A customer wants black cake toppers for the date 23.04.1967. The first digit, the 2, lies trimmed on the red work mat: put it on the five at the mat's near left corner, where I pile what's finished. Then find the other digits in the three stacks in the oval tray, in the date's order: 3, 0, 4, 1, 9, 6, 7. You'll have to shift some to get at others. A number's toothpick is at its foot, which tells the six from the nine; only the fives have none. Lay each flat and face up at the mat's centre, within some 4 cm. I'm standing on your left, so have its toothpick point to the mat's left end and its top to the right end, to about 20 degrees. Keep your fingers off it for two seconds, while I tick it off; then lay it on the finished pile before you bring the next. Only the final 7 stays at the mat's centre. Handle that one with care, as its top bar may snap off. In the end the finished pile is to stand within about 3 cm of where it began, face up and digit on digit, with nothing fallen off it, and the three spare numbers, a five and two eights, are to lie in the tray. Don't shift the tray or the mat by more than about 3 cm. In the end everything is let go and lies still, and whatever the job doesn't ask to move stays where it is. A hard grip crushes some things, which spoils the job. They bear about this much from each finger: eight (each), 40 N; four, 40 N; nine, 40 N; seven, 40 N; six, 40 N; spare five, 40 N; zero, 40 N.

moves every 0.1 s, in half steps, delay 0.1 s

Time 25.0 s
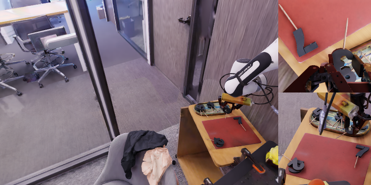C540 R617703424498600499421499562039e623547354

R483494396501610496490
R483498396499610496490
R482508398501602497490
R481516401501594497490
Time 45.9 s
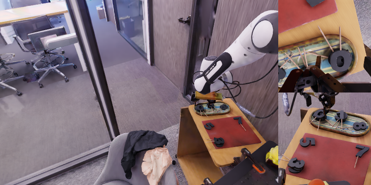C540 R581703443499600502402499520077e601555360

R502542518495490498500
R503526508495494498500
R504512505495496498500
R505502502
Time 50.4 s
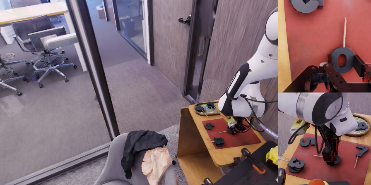C540 R613711398500600498489502599042e606544354

R503498503
R505498502
R504498501
R503498497
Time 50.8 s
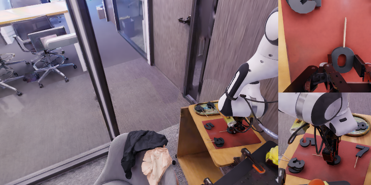C540 R613710399500600500491500600042e607544354

R502498495
R501498496
hold
hold
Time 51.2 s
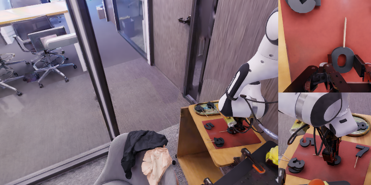C540 R614711398500600500492500600042e607544354

hold
hold
hold
R500500500500500500537
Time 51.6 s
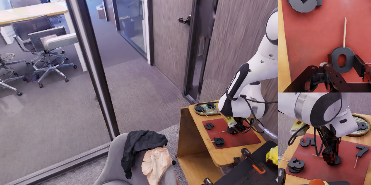C540 R614711398500600500491500600042e607544354

R500504500500500500537
R500504500500500500537
R500504500500500500529
R500504500500500500519
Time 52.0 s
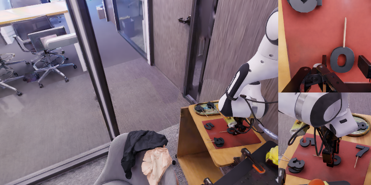C540 R614711398500600500491500600069e607544355

R500502500500500500510
R502504499
hold
hold
R500502500
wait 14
R501502502500500500460
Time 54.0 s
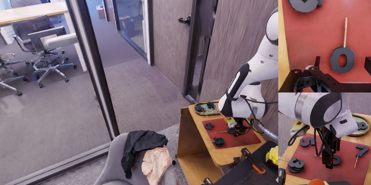C540 R614711398500600500491500600079e607545355

R501502502500500500460
R501502502500500500460
R501500502500500500460
R501502502500500500460
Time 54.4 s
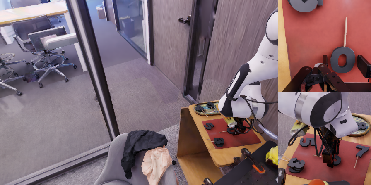C540 R614711398500600500491500600046e607545355

R501502502500500500460
R501490502500500500460
R500480500500500500460
R492460496500500500460
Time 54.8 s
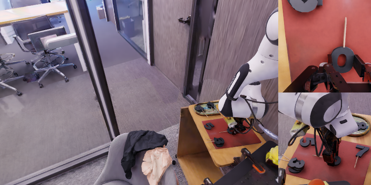C540 R614711398500600500491500600042e607544354

R484440491
R460424469
R437414446
R409424415
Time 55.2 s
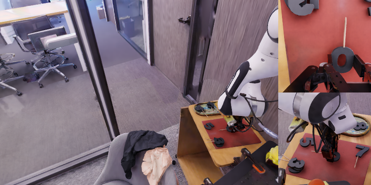C540 R608705398500600502489498599042e603540351

R390436396
R394462395496504499490
R406484406
R438504430
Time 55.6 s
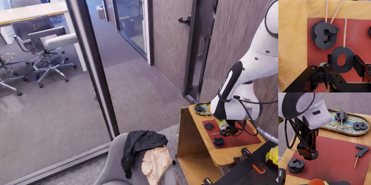C540 R594702387499600500488500599042e596535347

R462516452500506500490
R486520473500506500490
R499524484499506498490
R501518489499508498490
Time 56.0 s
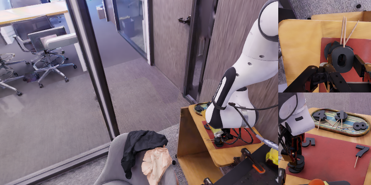C540 R589705381500600500487500599042e593536347

R500510494500508500490
R497504499500506500490
R494500502500506500490
R495498504501506502490
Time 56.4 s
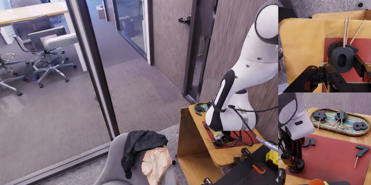C540 R590706380500600500488501599042e592537348

R494498502501506502490
R496498501
hold
hold
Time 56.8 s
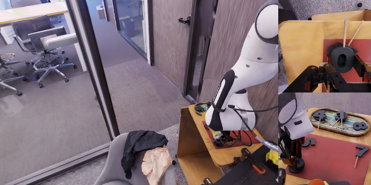C540 R589706380500600500490500600042e593537348

hold
hold
hold
hold
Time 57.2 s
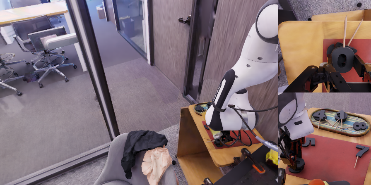C540 R589706381499600500491500600042e593537348

hold
R499500498500498500537
R499500498500498500537
R499488503500498500537
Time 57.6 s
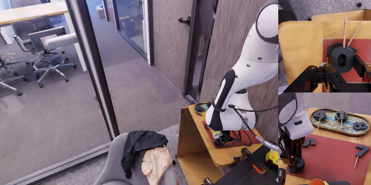C540 R589706381499600500491500600050e593537348

R499474504499500498528
R498464530499486498519
R495456553499470498510
R490456580497438499500
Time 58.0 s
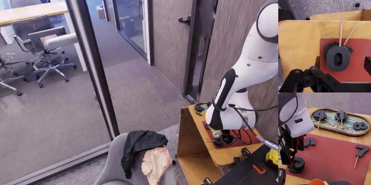C540 R588703384500600502486498599078e593536347

R487462598496410499500
R490472607495392498500
R495480608495384498500
R499492606494382496500
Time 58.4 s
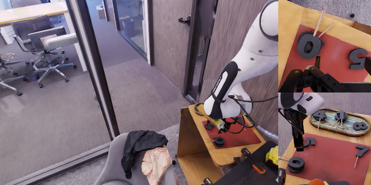C540 R585698400499600503442497581078e594535346

R499502606494380496500
R492514606494380496500
R489524608495378498500
R485530611493378498500
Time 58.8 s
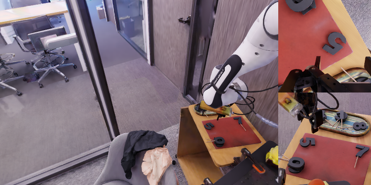C540 R584696416500600503406499534078e599539350

R487536615493378498500
R487544621493386498500
R484552626495392498500
R485560603495424498500
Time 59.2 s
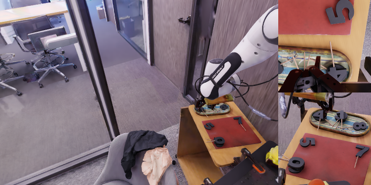C540 R583698433499600502403500477078e604547356

R485568579495454498500
R488566546493474498500
R489560523493484498500
R493542509493488498500
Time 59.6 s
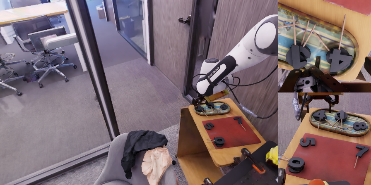C540 R582706443499600502408500461078e606557362

R494526502495490498500
R494514500495492498500
R495510498495492498500
R495508498495492498500
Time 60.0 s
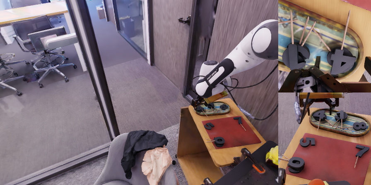C540 R582708444499600502408500461078e606561363

R494510496494492496500
R494510496495494498500
R495508498
R497506499
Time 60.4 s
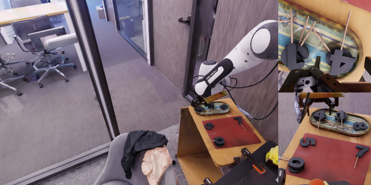C540 R581709443499600500409500458078e605561363

hold
hold
hold
hold
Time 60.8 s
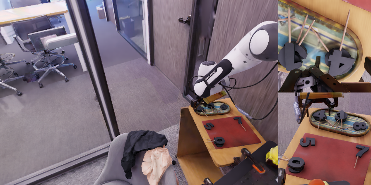C540 R581709443500600500410500457078e605562364

hold
hold
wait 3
R497498499500502500460
R499498498500500500460
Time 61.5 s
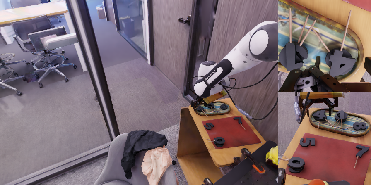C540 R581709443500600500410500457076e605562364

R500496500500500500460
R500496500500500500460
R502496499500500500460
R502498499500500500460
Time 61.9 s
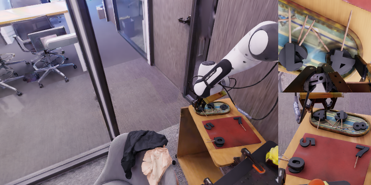C540 R581709443500600500409500457046e605562364

R501484497500500500460
R502472495500500500460
R518460473500516500490
R533452448500532500490
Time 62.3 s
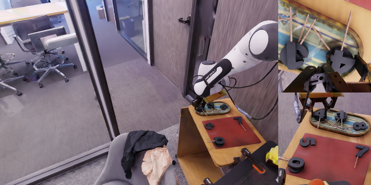C540 R582707444500600500408500460046e605559362

R552454417498566501490
R561458396500594500490
R565468387502612499490
R561474384504618499490
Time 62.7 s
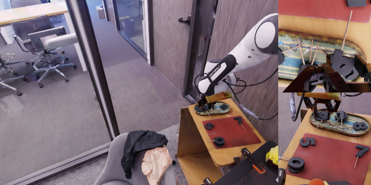C540 R592704433500600498400500503046e605551359

R557480383504622499490
R554484386504622499490
R556488387504624499490
R557492389504624499490
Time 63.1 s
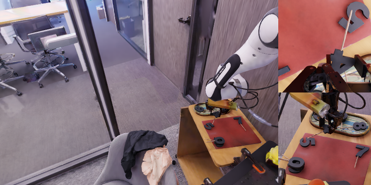C540 R600703420500600498416501554046e603545355

R560502386504618499490
R562510385504612499490
R551520404504580499490
R537526424504552499490
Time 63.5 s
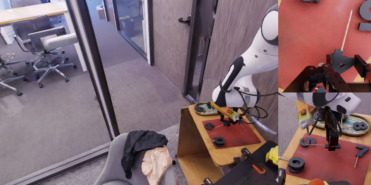C540 R610706405500600498457502590046e603542353

R520526453504528499490
R507528477504516501490
R497524491504510501490
R492518496504508501490
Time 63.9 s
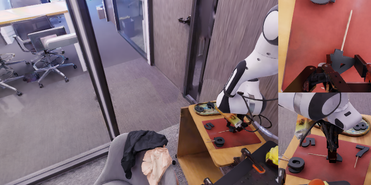C540 R613709399501600498466502594046e604543353

R493514498504506501490
R492510501505506502490
R492508501505506502490
R492508501505506502490
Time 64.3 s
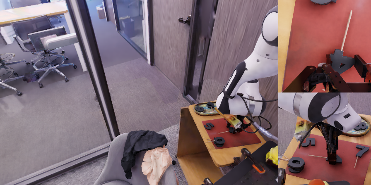C540 R613710399501600499467501594046e604544354

R495508498
R499506496
R501504496
hold
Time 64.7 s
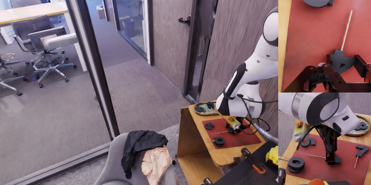C540 R612711399500600500469500595046e605545355

hold
hold
hold
R500498500499498498532
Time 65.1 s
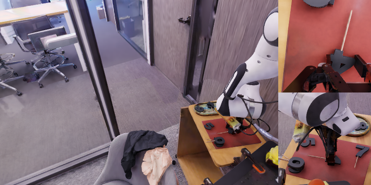C540 R612711399500600500469500595046e606545355

R500500500499498498532
R500502500499498498532
R502502499499500498525
R502500499499500498515
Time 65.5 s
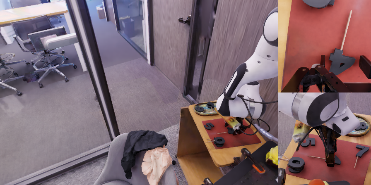C540 R612711399500600500469500595076e606545355

R502500499499500498506
hold
R502502499
hold
R502500499
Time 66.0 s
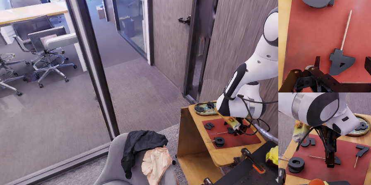C540 R612711399500600500469500595079e605545355

hold
R500502500
hold
R499502498
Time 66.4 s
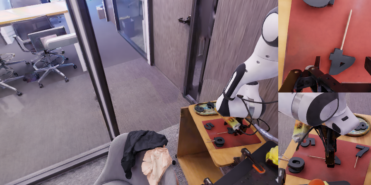C540 R612711399501600500468500595079e605545355

hold
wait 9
R500500500499500503460
R500500500499500503460
R500500500499500503460
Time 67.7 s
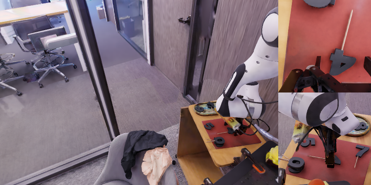C540 R612711399501600500468500595066e605545355

R500500500499500503460
R500500500499500503460
R498500501499500503460
R498490501498500501460
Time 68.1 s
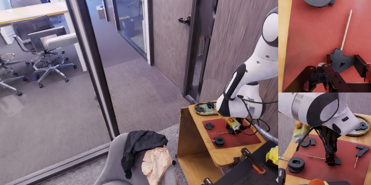C540 R612711399500600500469500595046e605545355

R498478501500498500460
R490456497
R484436491
R460418471
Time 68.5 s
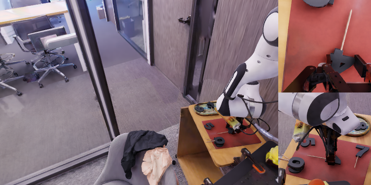C540 R612710399500600500469500595046e604543353

R441408451
R411418425
R391432406
R393460406
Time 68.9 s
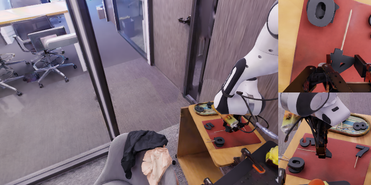C540 R601701393499600499467500594046e599536348

R407484414
R439504441
R464518464506504498490
R488524485506504498490
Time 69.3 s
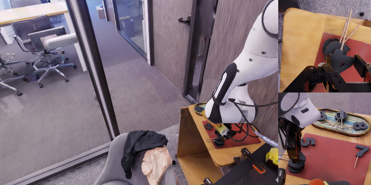C540 R587701381499600497467502594046e592534344

R501528497506504498490
R505522502506504498490
R505514507506504498490
R502506512506504498490
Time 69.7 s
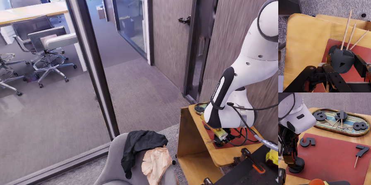C540 R588704379499600497467503594046e591535345

R499502515506502500490
R499502515508502499490
R499502515506502500490
R499502511
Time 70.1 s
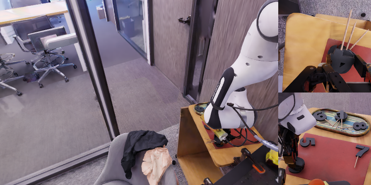C540 R587704380499600499468501595046e591536346

R500502506
R499502504
hold
hold
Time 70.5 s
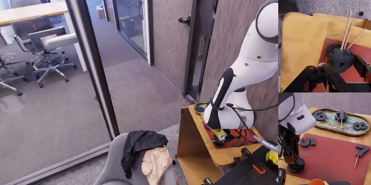C540 R587704381500600500468500595046e591536346

hold
hold
hold
R500500500500500500525
R500500500500500500525
